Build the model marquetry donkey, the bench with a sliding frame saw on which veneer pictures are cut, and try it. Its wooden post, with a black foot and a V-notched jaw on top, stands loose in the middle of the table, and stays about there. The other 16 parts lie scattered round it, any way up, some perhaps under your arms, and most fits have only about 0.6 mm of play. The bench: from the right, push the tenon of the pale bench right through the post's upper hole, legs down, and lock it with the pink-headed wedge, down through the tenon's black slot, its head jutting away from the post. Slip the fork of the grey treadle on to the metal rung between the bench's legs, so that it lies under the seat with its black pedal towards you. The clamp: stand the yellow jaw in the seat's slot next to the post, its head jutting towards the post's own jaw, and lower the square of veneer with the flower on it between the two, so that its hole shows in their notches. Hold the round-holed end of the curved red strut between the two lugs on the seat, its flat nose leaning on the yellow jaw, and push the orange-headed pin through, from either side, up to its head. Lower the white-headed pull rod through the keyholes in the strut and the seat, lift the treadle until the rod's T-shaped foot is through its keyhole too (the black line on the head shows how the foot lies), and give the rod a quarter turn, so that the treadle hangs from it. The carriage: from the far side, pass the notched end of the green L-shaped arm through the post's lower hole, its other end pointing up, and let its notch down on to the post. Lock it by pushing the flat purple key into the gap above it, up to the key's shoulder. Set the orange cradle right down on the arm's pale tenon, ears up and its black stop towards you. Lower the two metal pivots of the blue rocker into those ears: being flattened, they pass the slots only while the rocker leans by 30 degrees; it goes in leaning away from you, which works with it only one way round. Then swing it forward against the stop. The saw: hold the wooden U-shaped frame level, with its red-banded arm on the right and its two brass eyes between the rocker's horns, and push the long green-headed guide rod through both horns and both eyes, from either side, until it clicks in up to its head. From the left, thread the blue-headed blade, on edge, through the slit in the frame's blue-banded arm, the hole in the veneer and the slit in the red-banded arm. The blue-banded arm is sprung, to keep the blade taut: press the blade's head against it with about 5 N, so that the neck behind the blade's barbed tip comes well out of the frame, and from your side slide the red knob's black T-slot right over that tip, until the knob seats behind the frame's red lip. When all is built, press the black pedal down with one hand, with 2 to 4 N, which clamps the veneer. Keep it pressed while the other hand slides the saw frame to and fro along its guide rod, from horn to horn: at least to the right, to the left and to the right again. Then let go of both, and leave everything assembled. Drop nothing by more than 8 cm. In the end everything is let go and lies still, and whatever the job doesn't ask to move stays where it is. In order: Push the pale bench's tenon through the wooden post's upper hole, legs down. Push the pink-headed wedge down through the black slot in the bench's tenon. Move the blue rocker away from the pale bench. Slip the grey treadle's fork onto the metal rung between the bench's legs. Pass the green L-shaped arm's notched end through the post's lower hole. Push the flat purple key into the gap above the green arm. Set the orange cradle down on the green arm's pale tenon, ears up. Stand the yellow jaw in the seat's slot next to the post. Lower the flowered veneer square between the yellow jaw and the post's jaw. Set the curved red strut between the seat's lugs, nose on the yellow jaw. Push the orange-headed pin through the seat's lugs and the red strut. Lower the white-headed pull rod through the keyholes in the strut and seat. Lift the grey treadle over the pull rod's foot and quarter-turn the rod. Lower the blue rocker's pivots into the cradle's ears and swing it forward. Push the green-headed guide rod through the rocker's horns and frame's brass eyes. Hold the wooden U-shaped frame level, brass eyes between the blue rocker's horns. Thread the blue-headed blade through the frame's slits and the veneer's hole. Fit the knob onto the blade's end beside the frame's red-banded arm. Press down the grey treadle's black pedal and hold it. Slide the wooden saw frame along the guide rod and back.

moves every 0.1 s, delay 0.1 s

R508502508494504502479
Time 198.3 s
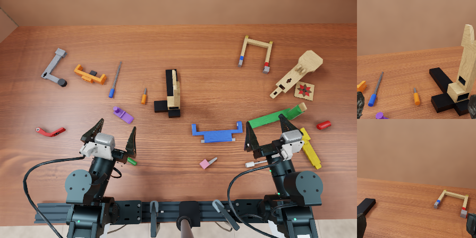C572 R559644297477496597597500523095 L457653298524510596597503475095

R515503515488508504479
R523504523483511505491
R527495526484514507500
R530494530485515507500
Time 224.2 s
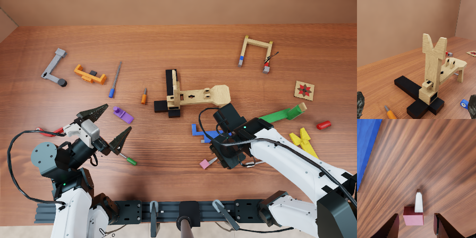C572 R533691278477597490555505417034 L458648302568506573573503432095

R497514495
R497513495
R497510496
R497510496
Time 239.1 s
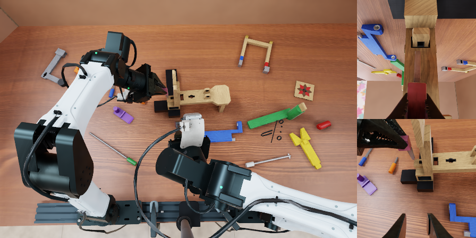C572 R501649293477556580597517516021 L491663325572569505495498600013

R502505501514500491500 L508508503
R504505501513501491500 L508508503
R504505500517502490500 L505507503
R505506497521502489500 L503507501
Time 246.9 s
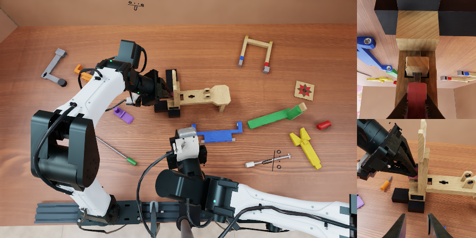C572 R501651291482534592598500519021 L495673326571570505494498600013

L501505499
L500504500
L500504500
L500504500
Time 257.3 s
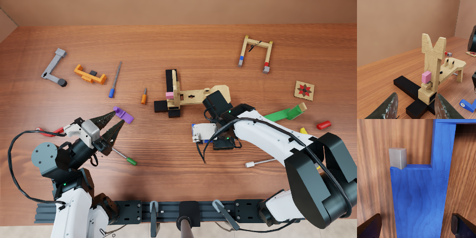C572 R534696297498600505494495600066 L459648302568506573573503432035

R500500500500501500462
R500500500500501500462
R500500500500501500483
R500500500500501500489
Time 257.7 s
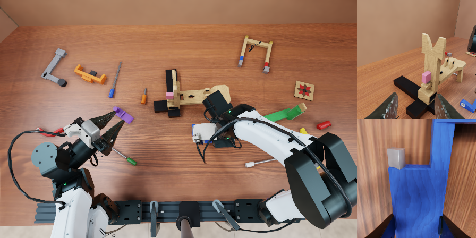C572 R534696297498600505494495600040 L459648302568506573573503432035

R500500500500500500489
R500500500500500500489
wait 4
R500489500
R500479500
R495467493
R488458491504500502490
R479463486506500504490
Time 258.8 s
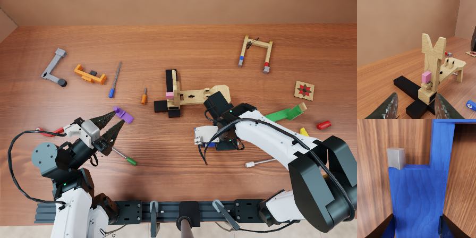C572 R535691292502600499494501600040 L459648302568506573573503432035

R474475480506501504490
R477486475504502503490
R482495468502503501490
R486498466500503500490
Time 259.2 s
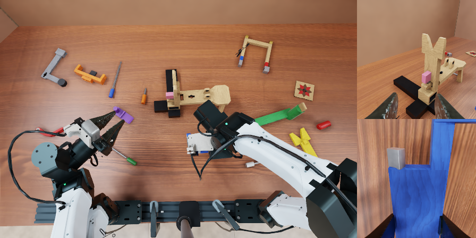C572 R527687284498600503491497600040 L459648302568506573573503432035

R488499471501504500490
R493504483501504501490
R497509493502504501490
R498512498502503501490
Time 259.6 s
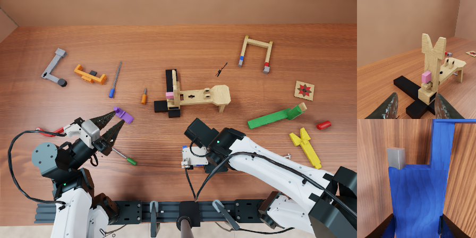C572 R525689276499600502493498600040 L459648302568506573573503432035

R498509498
R499509498
R499508499
R499508499
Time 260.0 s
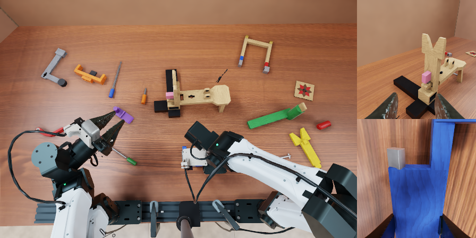C572 R524693276498600502495497600040 L459648302568506573573503432035

R500507499
R499507499
R499508499
R499506499
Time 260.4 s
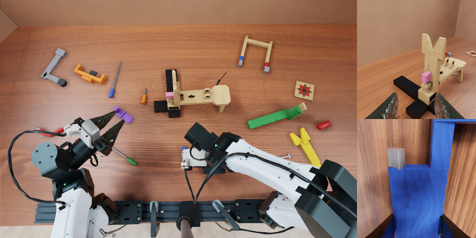C572 R525695276498600502495497600040 L459648302568506573573503432035

R500502499
hold
hold
hold
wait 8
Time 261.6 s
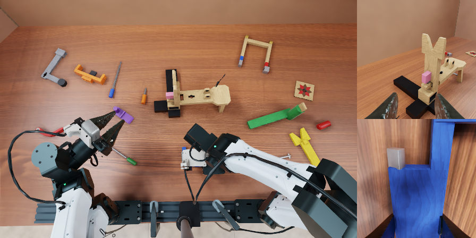C572 R524696276499600503495497600040 L459648302568506573573503432035

hold
R500501499500499500523 L490503508497496500519
R500501499500499500523 L481506517494492500519
R500500499500500500515 L471511524491488501509
R499498501 L465514527491485503500
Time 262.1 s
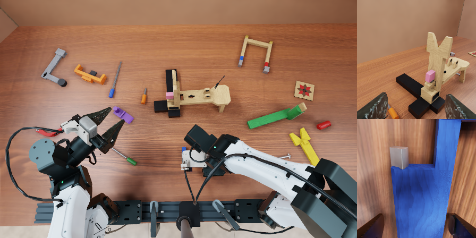C572 R525697276499600503495497600062 L455650306565510576576497435053

R499498501 L468513523493486504500
R499490500 L467515523492485505500
R499481500 L464518523490485504500
R497477501 L466517521491486504500
